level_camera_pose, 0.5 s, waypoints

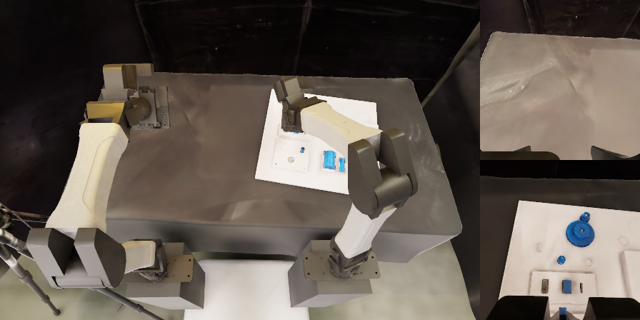R 163 740 549, 20 74 64, 98 -11 -18, 7. L -241 609 476, -1 69 72, 100 0 2, 73. Camera 821, -1 86 51, 100 1 0
R541685387520574564598489482007 L440652369499569572600500502073

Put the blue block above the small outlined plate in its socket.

R536689397524575562597484481000
